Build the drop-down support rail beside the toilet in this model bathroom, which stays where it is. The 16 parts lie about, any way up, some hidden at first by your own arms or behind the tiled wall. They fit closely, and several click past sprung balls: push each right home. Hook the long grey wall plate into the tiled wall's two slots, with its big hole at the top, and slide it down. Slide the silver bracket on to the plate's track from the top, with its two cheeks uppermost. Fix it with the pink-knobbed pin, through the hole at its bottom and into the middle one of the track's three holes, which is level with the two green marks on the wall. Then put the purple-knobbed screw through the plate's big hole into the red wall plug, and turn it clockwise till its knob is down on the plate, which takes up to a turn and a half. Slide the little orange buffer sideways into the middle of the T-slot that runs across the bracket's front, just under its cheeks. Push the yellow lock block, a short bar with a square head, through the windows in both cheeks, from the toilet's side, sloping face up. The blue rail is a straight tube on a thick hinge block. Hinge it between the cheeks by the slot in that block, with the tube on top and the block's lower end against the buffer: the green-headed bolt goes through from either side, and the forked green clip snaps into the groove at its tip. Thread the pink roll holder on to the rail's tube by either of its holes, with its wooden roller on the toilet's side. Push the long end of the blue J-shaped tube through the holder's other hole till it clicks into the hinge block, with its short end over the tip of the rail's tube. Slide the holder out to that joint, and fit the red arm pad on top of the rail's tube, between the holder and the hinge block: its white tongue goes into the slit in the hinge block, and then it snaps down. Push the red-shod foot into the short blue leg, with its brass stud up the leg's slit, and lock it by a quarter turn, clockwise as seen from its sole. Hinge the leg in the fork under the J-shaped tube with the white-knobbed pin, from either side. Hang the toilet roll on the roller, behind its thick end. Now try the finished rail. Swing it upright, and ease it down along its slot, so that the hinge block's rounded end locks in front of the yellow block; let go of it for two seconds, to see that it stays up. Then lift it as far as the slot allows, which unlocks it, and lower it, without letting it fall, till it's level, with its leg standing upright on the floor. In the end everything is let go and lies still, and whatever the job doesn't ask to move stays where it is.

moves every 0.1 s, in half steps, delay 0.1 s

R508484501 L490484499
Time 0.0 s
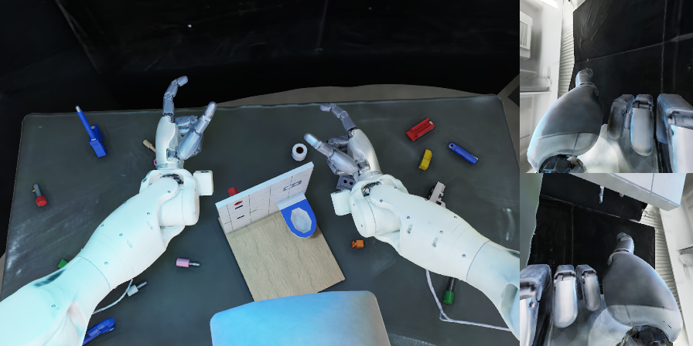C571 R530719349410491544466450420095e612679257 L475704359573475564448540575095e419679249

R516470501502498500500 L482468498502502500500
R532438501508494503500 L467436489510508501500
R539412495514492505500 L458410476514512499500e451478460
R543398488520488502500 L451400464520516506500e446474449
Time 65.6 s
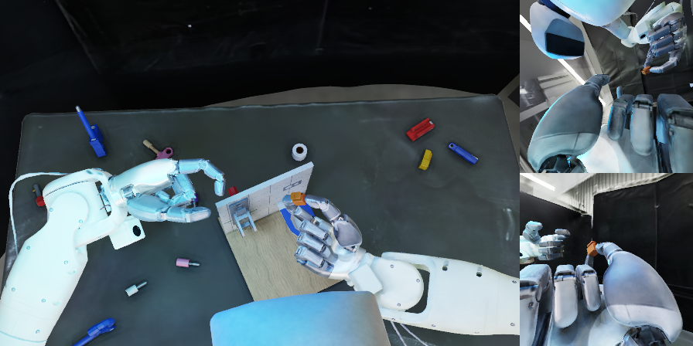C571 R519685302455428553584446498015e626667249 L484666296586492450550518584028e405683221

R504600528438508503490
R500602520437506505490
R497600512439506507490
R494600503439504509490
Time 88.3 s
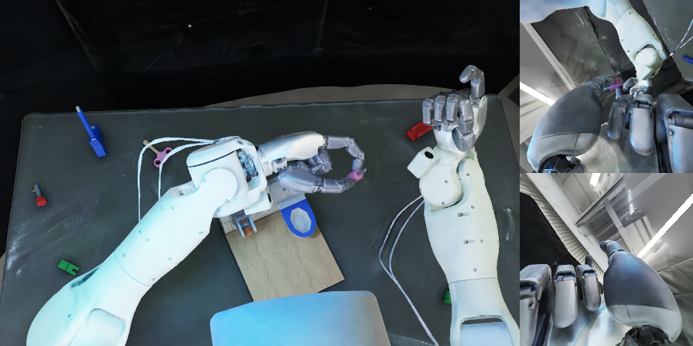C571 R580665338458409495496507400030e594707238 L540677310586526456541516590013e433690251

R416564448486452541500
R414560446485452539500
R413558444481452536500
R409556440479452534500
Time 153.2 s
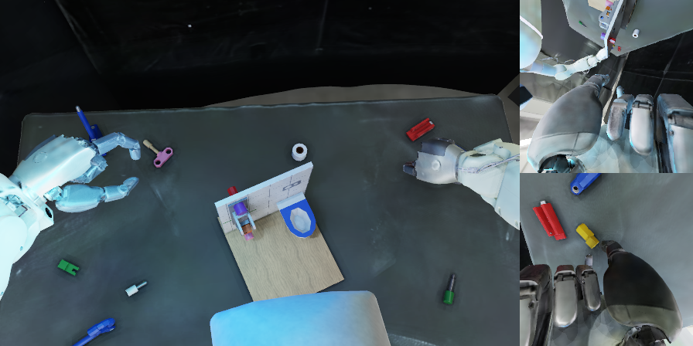C571 R598753340519590538590500456029e616649264 L452673312572568512505477597028e392648207

L494518497
L498504500
hold
hold
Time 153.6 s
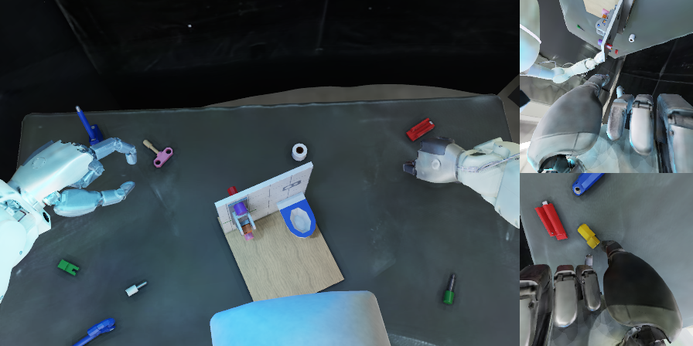C571 R598753340519590538590500456029e615648264 L450676311571569513504478597028e392648206

hold
hold
hold
R503516506
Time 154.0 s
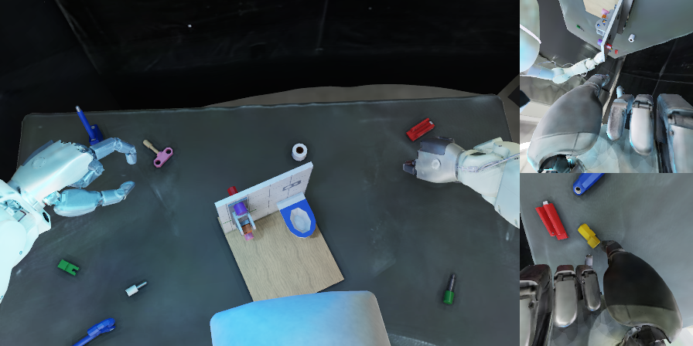C571 R598753341519590538590500456029e615648265 L450677311571569513504478597028e392648206

R507530513
R503526508
R502516504
R502512504
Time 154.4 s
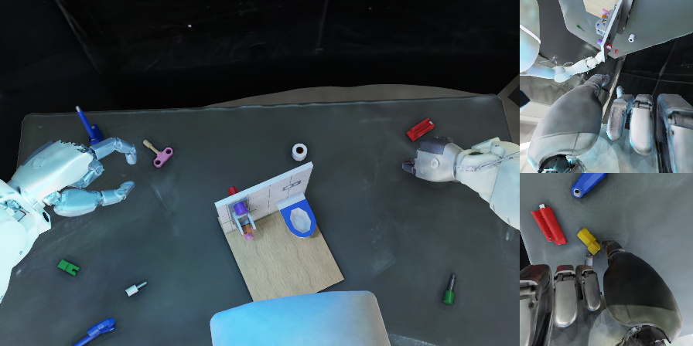C571 R599757343519590539590500456029e612652266 L450677311571569513504478597028e392648206

R502512504
R500508502
R500506500e487500507
Re489498507
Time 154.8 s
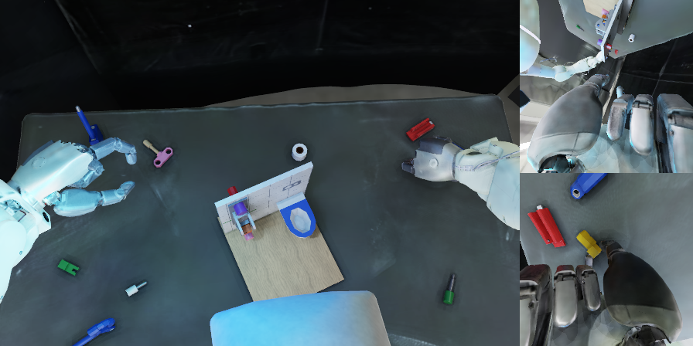C571 R600759343519590538590500456029e611654267 L450677311571569513504478597028e392648206

hold
hold
hold
hold
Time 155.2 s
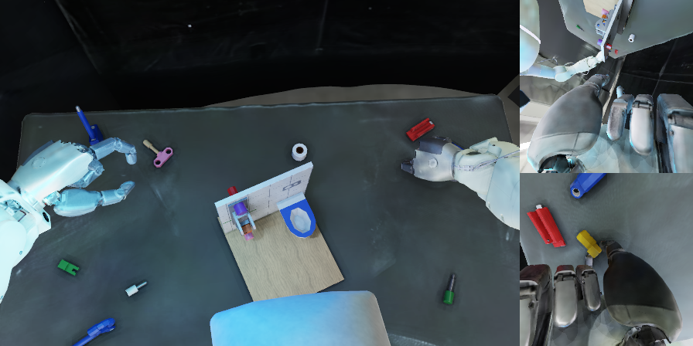C571 R599759343519590539590500456029e610654268 L450677311571569513504478597028e392648206

hold
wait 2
R500500500500500502469
R500500500500500502469
R500500500500500500489
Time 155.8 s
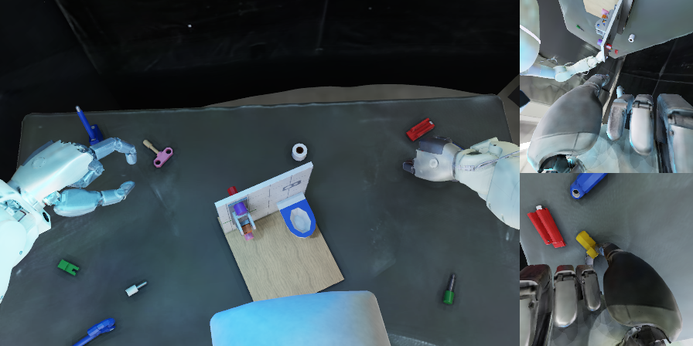C571 R600759343518590539590500456014e610654268 L450677311571569513504478597028e392648206

R500500500500500500489
R500500500500500500489
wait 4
R500492500
R500484500
R502474500
R502466500
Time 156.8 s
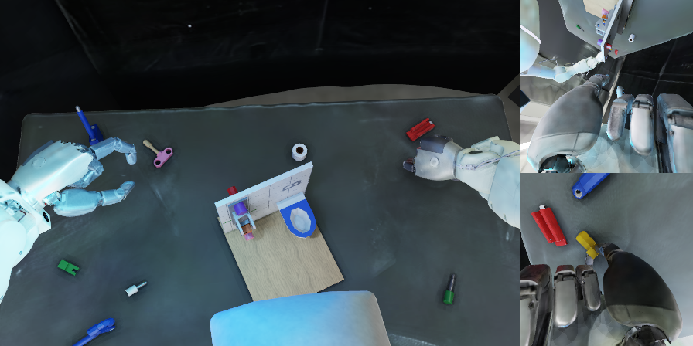C571 R599757343518590538590500456014e611652267 L450677311571569513504478597028e392648206

R502466500
R502470500
R502484500
hold
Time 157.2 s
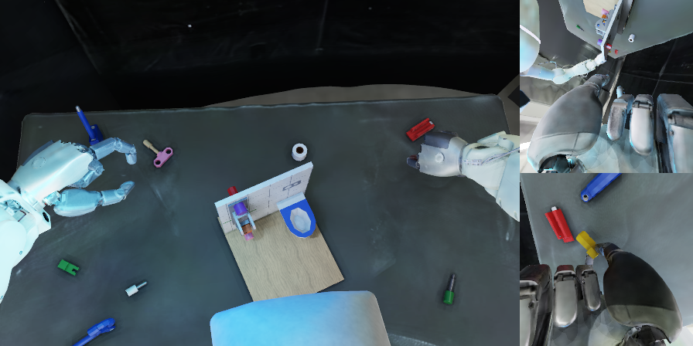C571 R600750343518590539590500456014e613647266 L450677311571569513504478597028e392648206

hold
hold
R497486494498502504490
R491470485497506508490
R463468465492516525490
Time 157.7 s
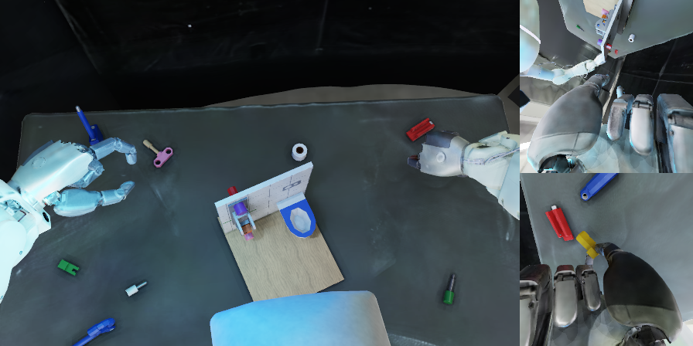C571 R599748342517591537589502455014e615645265 L450677311571569513504478597028e392648206

R434472446486522543490
R419476443483524551490
R410476448483526553490
R408474454481526553490
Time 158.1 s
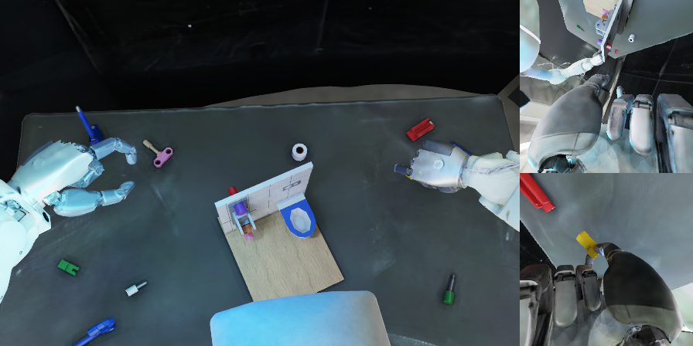C571 R584743331492596526577523440014e622643258 L450677311571569513504478597028e392648206

R409470458481528553490
R415464464481528553490
R420460471479528552490
R426458477478528550490
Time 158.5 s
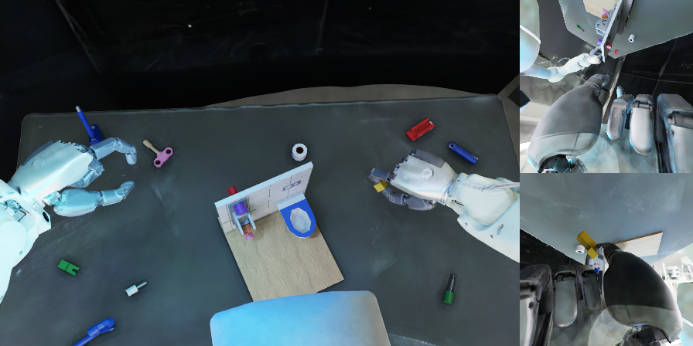C571 R564735323459589518549538422014e626645253 L450677311571569513504478597028e392648206

R431456480478528550490
R439456487476528548490
R447458489474528548490
R452460494472530546490
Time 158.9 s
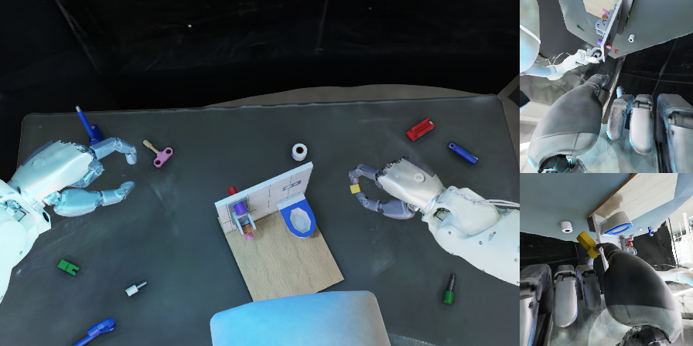C571 R550726319431571515516535408014e628649251 L450677311571569513504478597028e392648206

R458464496470530544490
R466470499468530543490e507528487
R470474499466530543490e507530487
R476482500462530541490
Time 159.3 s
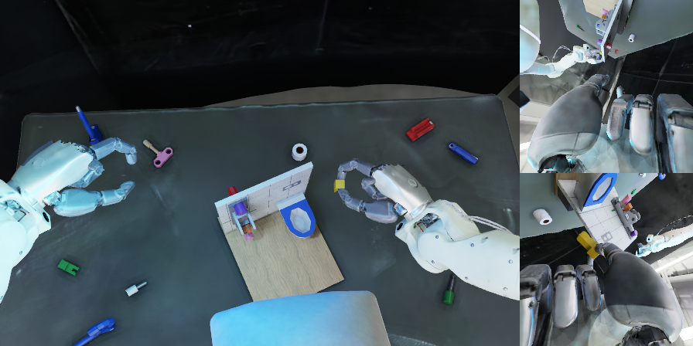C571 R541718318415548519486513402014e629653249 L450677311571569513504478597028e392648206

R478486500462528539490
R480492500461528537490
R480498498459528537490
R480506496457526536490
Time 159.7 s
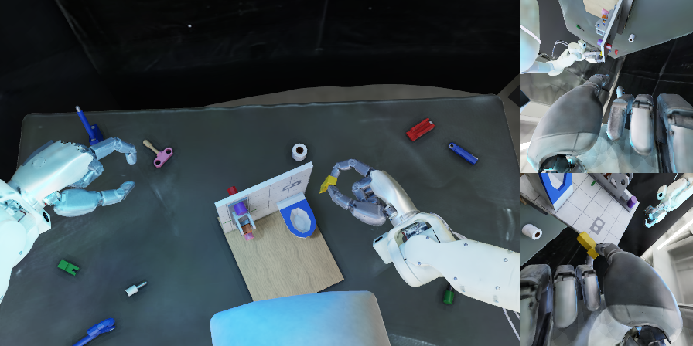C571 R537715319408529527466477409014e629658248 L450677311571569513504478597028e392648206

R480510494457526534490
R479514492455524532490
R477518490455524534490
R473520486453522534490
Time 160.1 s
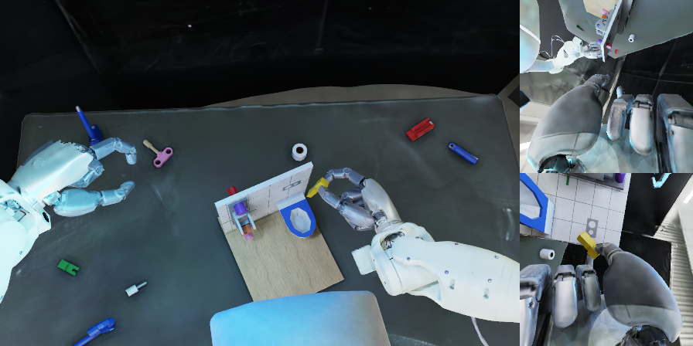C571 R532717318409515538461439431013e628663248 L450677311571569513504478597028e392648206

R471522483453520532490
R470522481453520532490
R464522479451520534490
R458520476451520534490
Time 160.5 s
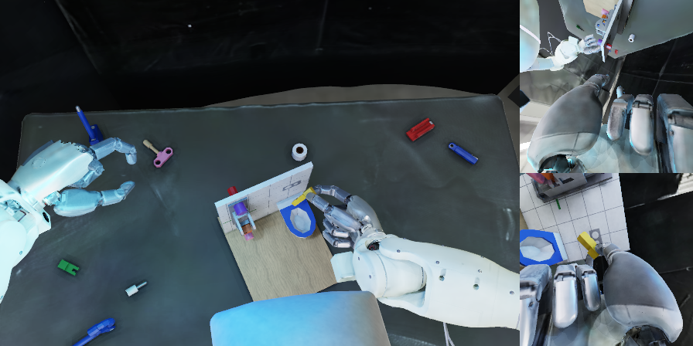C571 R526722314413508549472411464013e625670248 L450677311571569513504478597028e392648206

R452518476453518534490
R446514477457516530490
R440510479462514527490
R449506483477508516490
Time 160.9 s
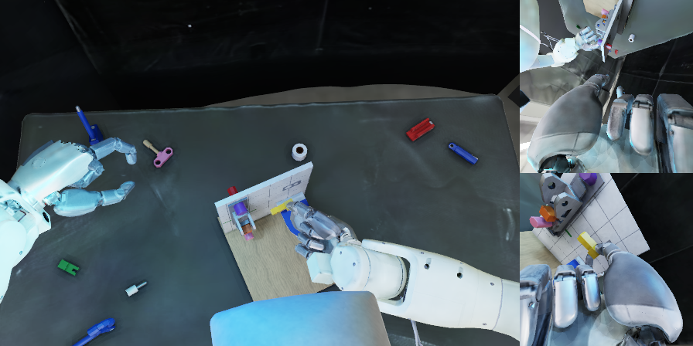C571 R516725309419506558492400500013e620679248 L450677311571569513504478597028e392648206

R463502489491504507490
R480500494
R494500497e497492510
Re501488510
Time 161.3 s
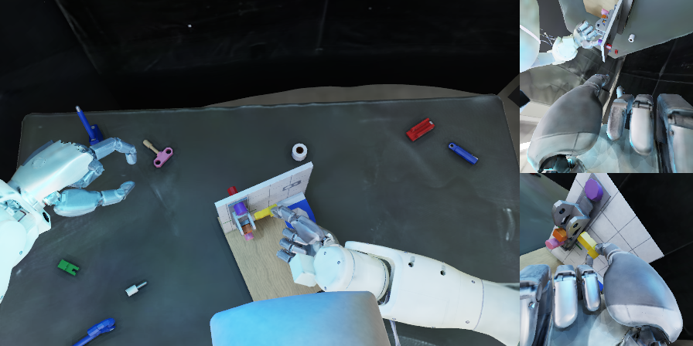C571 R509726307420506560498400507013e616684249 L450677311571569513504478597028e392648206

hold
hold
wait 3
R496502498498498500490
R492502495496496500490
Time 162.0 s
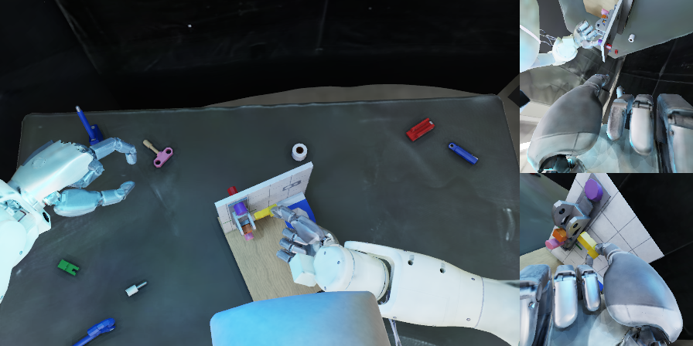C571 R509726307420506559498400507013e616683250 L450677311571569513504478597028e392648206

R492500495
R494500495498498500490
Re499484514
Re501484512
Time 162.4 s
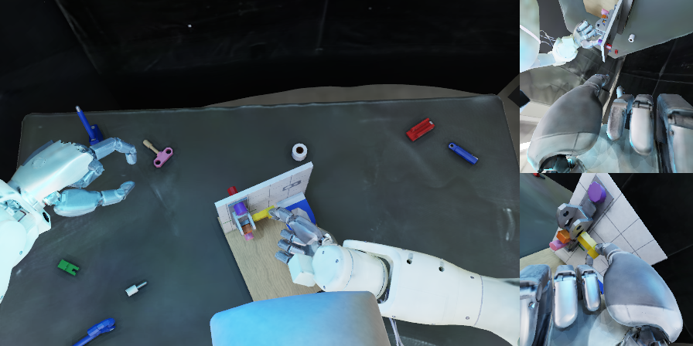C571 R508726306419507558498400510013e615682251 L450677311571569513504478597028e392648206

R502496502
hold
hold
hold
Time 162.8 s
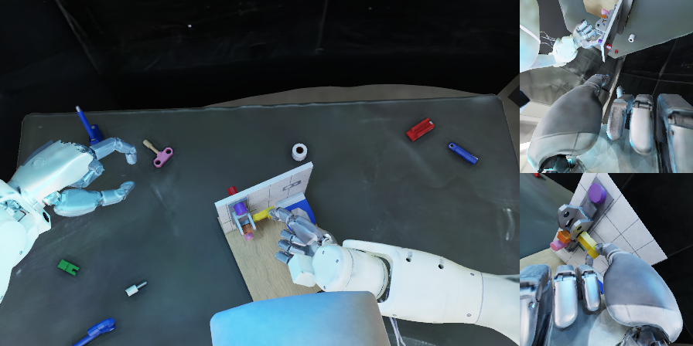C571 R508726306419507558498400509013e616680252 L450677311571569513504478597028e392648206

hold
R500500502
R500498502
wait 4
R496500500
R494500497
R492500495
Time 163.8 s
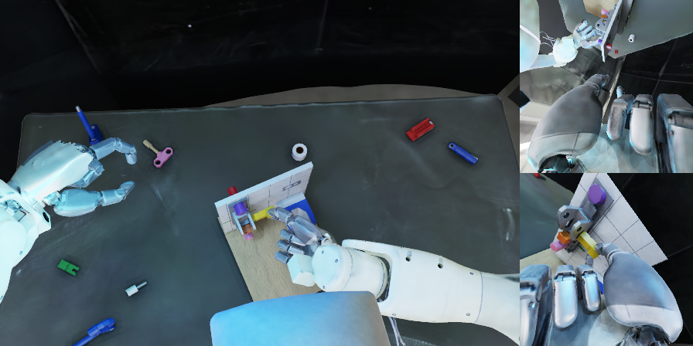C571 R508726307419507558498400509013e615680253 L450677311571569513504478597028e392648206

R492500495
R496500498e497490510
Re499488510
hold
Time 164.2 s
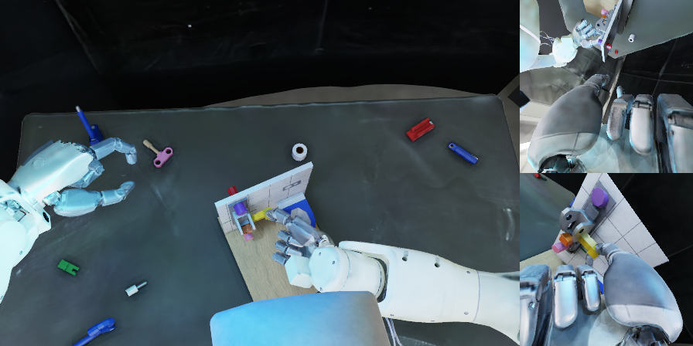C571 R507726306419507558498400509013e615680254 L450677311571569513504478597028e392648206

hold
hold
hold
hold
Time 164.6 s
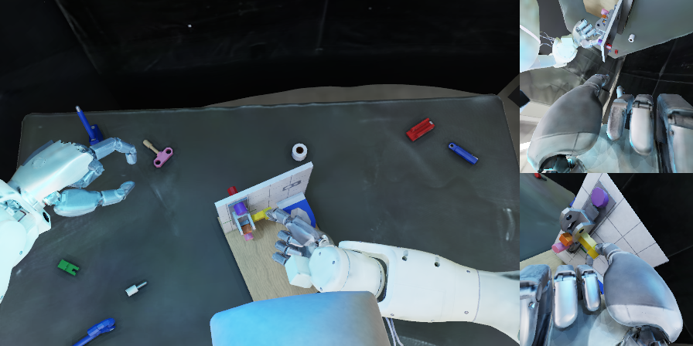C571 R507726306419507558498400509013e614680254 L450677311571569513504478597028e392648206

R492500497
R486500495498502500490
R485500493
R487500493
R487500493
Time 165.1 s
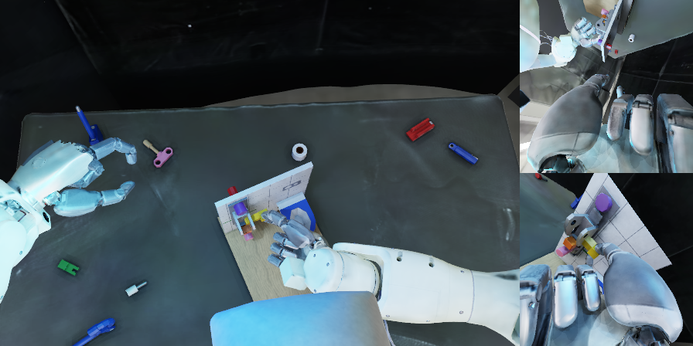C571 R504726305419508558498401510013e613681254 L450677311571569513504478597028e392648206

R485500493500502500490
R490500495e489498511
R496500498e495492510
hold
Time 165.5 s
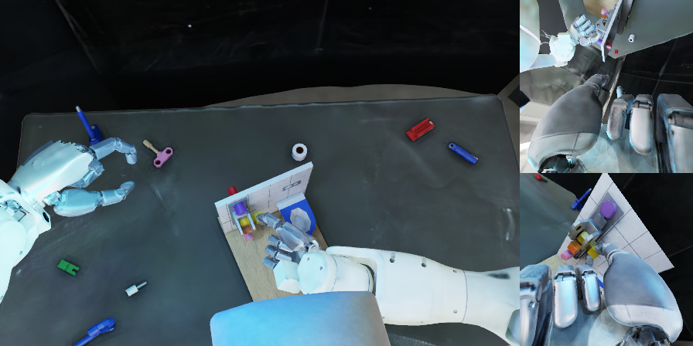C571 R502726304420508559498401510013e611682255 L450677311571569513504478597028e392648206

hold
hold
R496500498
R494500497
R492500497
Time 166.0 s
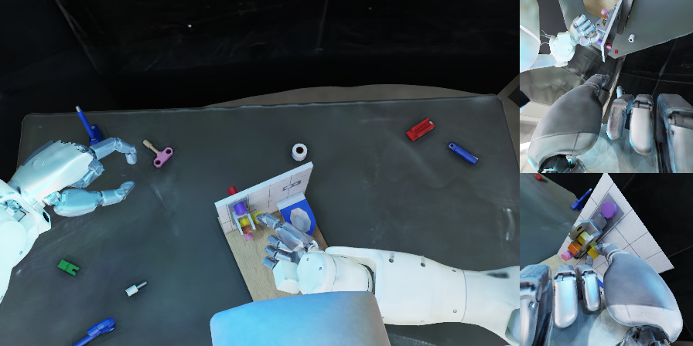C571 R502726304420508559497401510013e611682256 L450677311571569513504478597028e392648206

R492500497
R496500498
hold
hold
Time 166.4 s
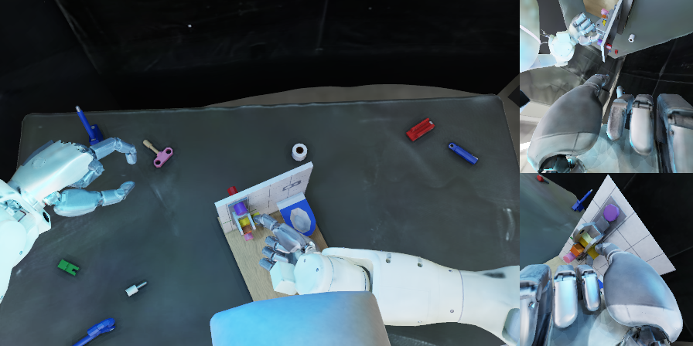C571 R501726303420508559498401510013e610683256 L450677311571569513504478597028e392648206

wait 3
R498500498
R496500496500502498490
R496500498
R496500498
hold
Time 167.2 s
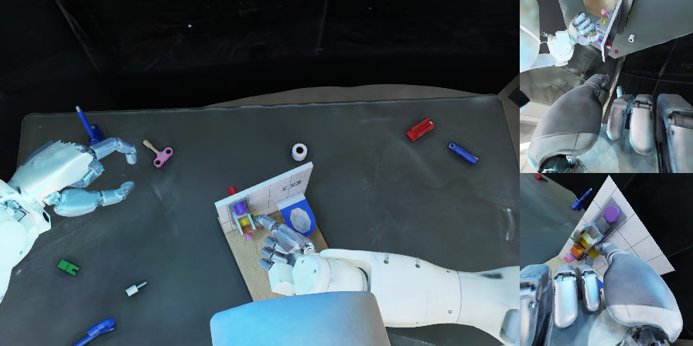C571 R500726303421509560497401510013e609684256 L450677311571569513504478597028e392648206

hold
R498500498500500500520
R498500498500500500520
R498500498500500500515
hold
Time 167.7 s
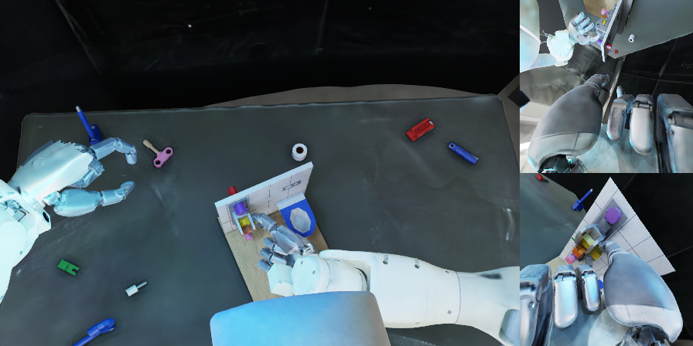C571 R500726303420509560497401510027e609684256 L450677311571569513504478597028e392648206

hold
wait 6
R507498495
R515498489
R528498480
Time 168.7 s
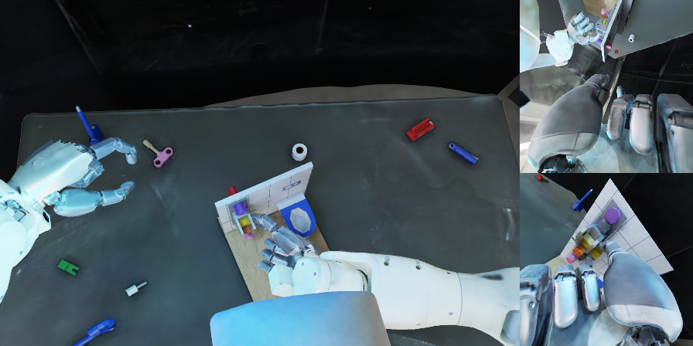C571 R501725302420509560497401510028e610683255 L450677311571569513504478597028e392648206

R536498475
R533484489
R526468504500502502500
R530436521493506509500
